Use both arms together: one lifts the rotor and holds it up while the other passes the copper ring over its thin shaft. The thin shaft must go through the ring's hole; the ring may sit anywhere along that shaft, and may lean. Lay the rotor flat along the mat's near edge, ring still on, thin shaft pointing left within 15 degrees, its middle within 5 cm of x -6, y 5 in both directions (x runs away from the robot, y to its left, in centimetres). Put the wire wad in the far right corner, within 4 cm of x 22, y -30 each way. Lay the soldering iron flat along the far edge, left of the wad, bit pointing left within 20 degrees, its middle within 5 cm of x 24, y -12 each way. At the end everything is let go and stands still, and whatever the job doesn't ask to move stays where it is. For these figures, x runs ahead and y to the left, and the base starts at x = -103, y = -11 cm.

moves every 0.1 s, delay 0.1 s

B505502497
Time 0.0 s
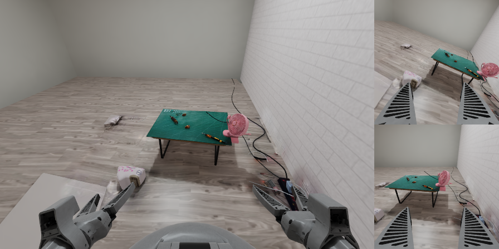C533 R572614330499537593600501501119e551567169 L441618329501539592594468513119e457566168 E500533

B509503493
B514505490
B518506488
B520507488
B521507488
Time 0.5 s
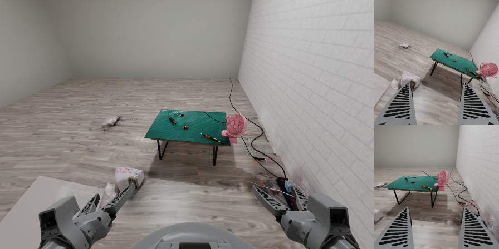C533 R573613330500537593600501499119e550566169 L442617330502539592594468511119e456564169 E500533

B521507488
B521507488
B521507488
B521507487
B522507487
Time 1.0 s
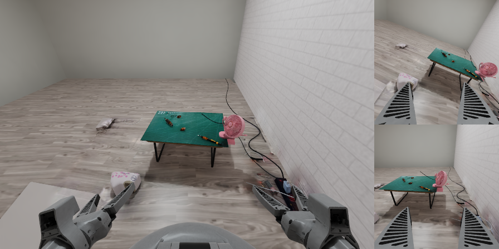C533 R577610330500537593600501499119e553563170 L445614330502539592594468512119e460561169 E500533

B522507487
B522507488
B521508488
B521508488
B521508487
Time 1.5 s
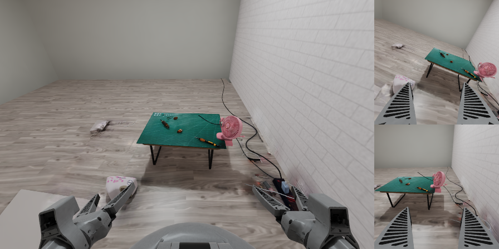C532 R574612332500537593600501499119e551565171 L443616332502539592594468511119e457564171 E500533

B521507487
B521507487
B521507488
B521507488
B521508488
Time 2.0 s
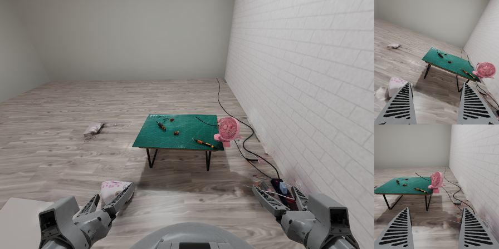C533 R572611330500537593600501500119e548564169 L440615330502539592594468512119e455563169 E500533

B521508488
B521508487
B521507487
B521507487
B521507487
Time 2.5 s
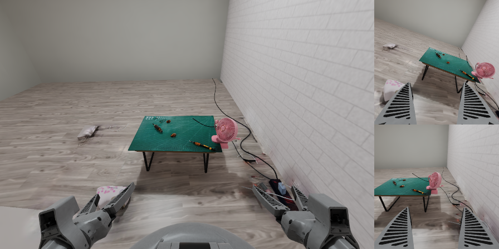C533 R572615329500537593600501500119e549568168 L440619329502539592594468512119e455567168 E500533

B521507488
B521508488
B521508488
B521508488
B521508488
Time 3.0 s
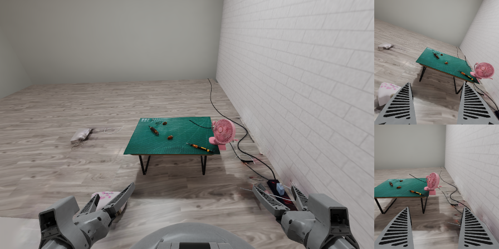C533 R572615329500537593600501499119e548568168 L440619329502539592594468511119e454566168 E500533

B521507488
B521507487
B521507487
B521507487
B521508488
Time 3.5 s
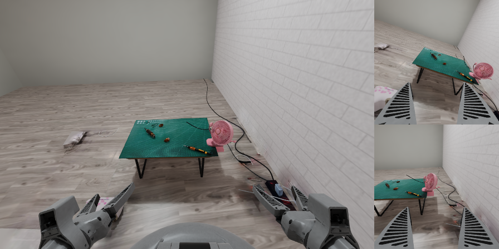C532 R572613330501537593600501499119e547566169 L440617331503539592594468511119e453565169 E500533

B521508488
B521508488
B521508488
B521508487
B521507487
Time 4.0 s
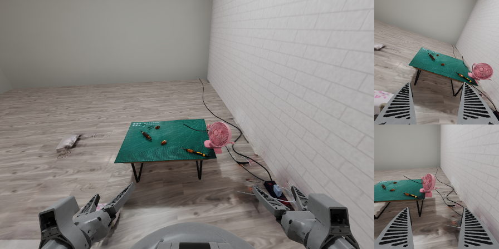C532 R573612331499537593600501501119e552565170 L442616329501539592594468513119e458563168 E500533

B521507487
B521507488
B521508488
B521508488
B521508487
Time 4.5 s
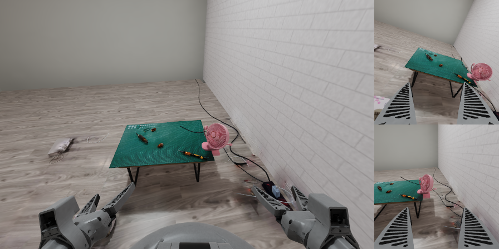C533 R572619328501537593600501498119e547572168 L441623330503539592594468510119e454571169 E500533

B521508487
B521507487
B521507487
B521507488
B521508488
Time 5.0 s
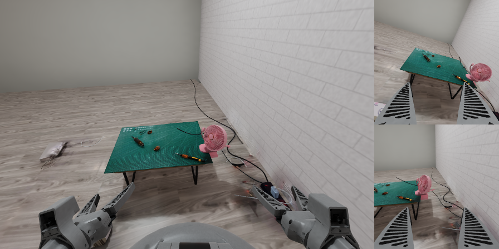C532 R571611327500537593600501500119e548564167 L439615327502539592594468512119e455563166 E500533

B521508488
B521508487
B521507487
B521507487
B521507487
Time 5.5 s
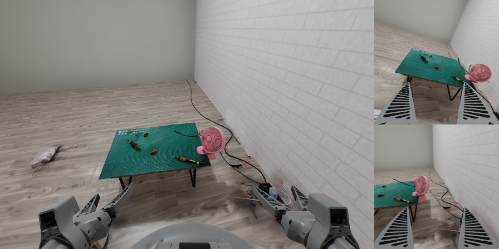C533 R574615326500537593600501499119e550568166 L442619326502539592594468512119e457567165 E500533

B521507488
B521507488
B521507488
B521507488
B521506487
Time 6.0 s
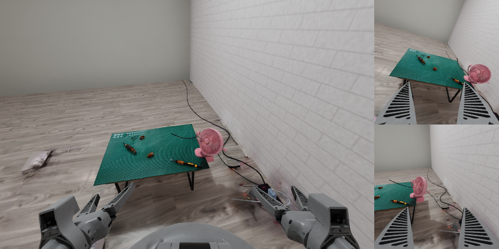C533 R571613333499537593600501500119e548566172 L439617332501539592594468512119e455565171 E500533

B521506487
B521506487
B522506488
B522506488
B522505488
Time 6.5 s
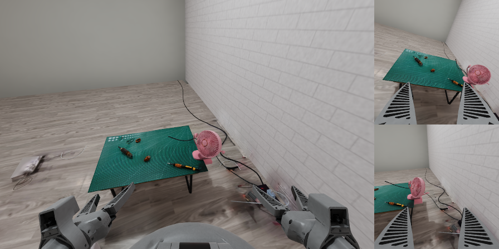C533 R571613329500537593600501499119e547566168 L440617329502539592594468511119e454565168 E500533

B522505487
B522505487
B522505487
B522505487
B522506488
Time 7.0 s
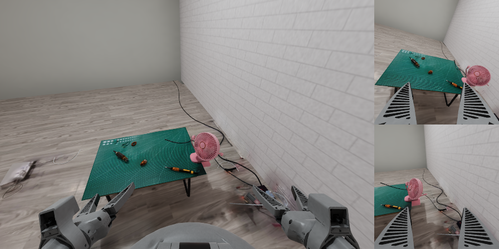C533 R573613328499537593600501501119e552566167 L442617326501539592594468513119e458565165 E500533

B522506488
B521506488
B521505488
B521505487
B522505487
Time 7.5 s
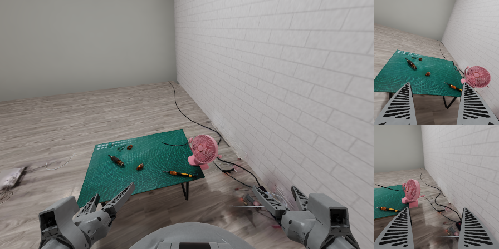C533 R574616327500537593600501499119e550569167 L442620327502539592594468511119e457568166 E500533

B522505487
B522506487
B522506488
B522506488
B522506488
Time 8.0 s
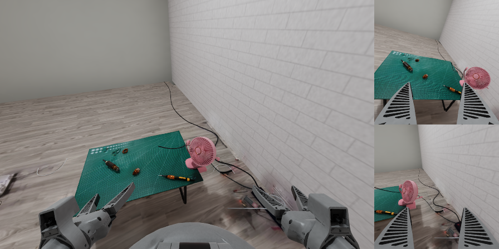C532 R574613331500537593600501500119e552565170 L443617330502539592594468512119e458564169 E500533

B522505487
B522505487
B522505488
B522505488
B521506488
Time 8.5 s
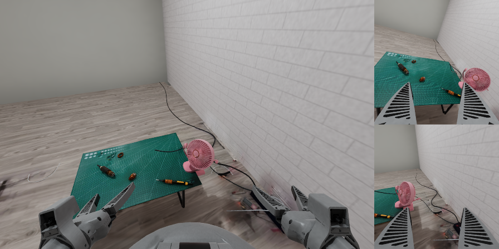C533 R574613328500537593600501500119e551565167 L442617328502539592594468512119e457564166 E500533

B521506488
B521506487
B522506487
B522505487
B522505488
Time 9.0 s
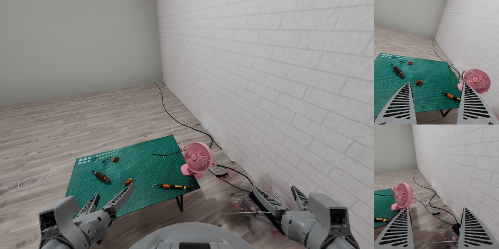C532 R569610331501537593600501498119e544562171 L438614332503539592594468510119e450561171 E500533

B522505488
B522506488
B522506487
B522506487
B522506487
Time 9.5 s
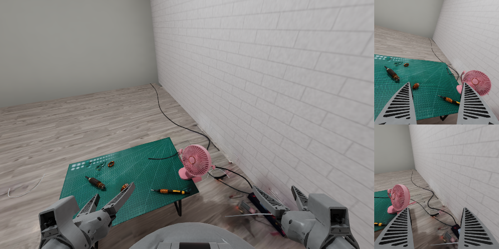C533 R571613330500537593600501499119e547566169 L440617331502539592594468511119e454564169 E500533

B522506488
B522506488
B522506488
B521505487
B517504491
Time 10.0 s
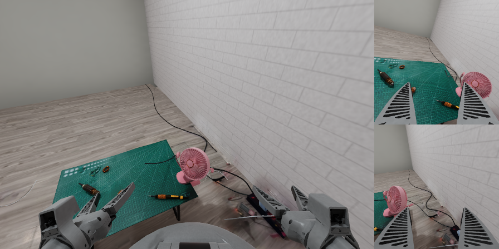C533 R571613325499537593600501500119e548566164 L439617324501539592594468512119e455564162 E500533

B512503494
B507501497
hold
hold
hold
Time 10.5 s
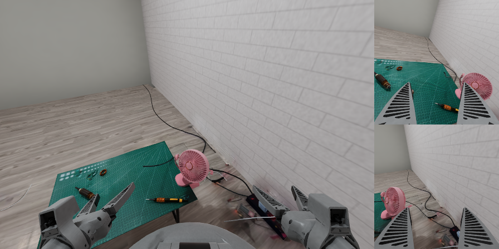C533 R571612328500537593600501500119e548565167 L439616327502539592594468512119e453565167 E500533

hold
L491506510496504499460
L482511521491508498460
L487507524493508498460e456556539
L488503528494509498472e446552548
L480511527492511499481
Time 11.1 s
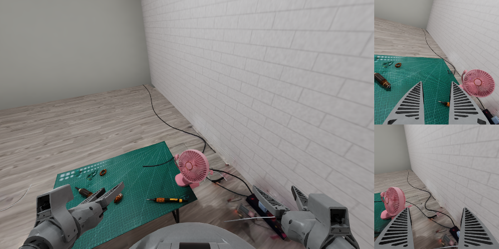C533 R571612328500537593600501500119e548565167 L433620333511548587594466507057e442580178 E500533

L482508527493510499500
L482507528493510498500
L480509529493511497500e430500552
L477508526493510498500e430484541
L472511524493509499500
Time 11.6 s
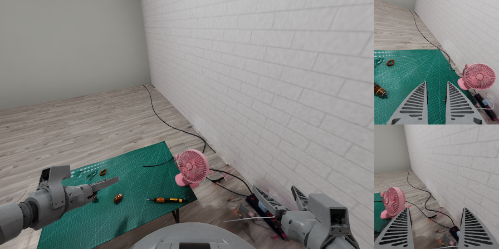C533 R571612328500537593600501500119e548565167 L425626345529558576592461495046e413591204 E500533

L472513525493510499500
L477511524494510498500
L474510525494508501500e451452537
L473512526494507503500e456447541
L473510523494506504500
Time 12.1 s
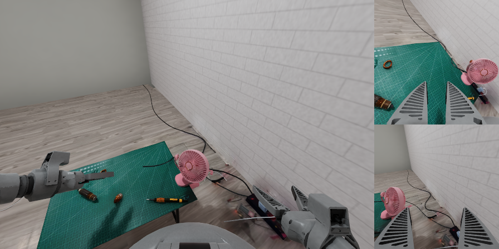C533 R571612328500537593600501500119e548565167 L415633356542565563589457485046e388575223 E500533

L474509523494504508500
L472510527493502512500
L476507524494501511500e488467538
L474505525495501512500e490462539
L470510527494502514500
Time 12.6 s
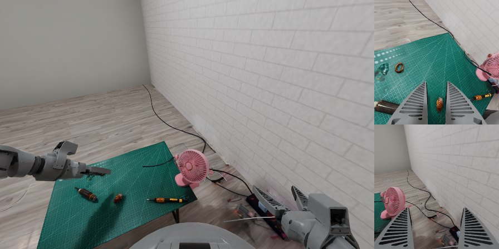C533 R571612328500537593600501500119e548565167 L405642365537578550593467484046e379559244 E500533

L473503526496501511500
L472497531498500509500
L475506528496501508500
L474504533496501508500
L484494527499500505500
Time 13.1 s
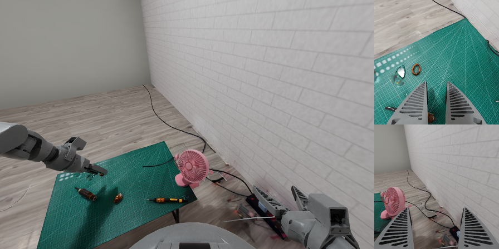C533 R571612328500537593600501500119e548565167 L393652374523589539597482483046e380550264 E500533

L488494526499500505500
L484508519495501508500e512489536
L487506521495501507500e514488538
L487495525499501505500
L495495518
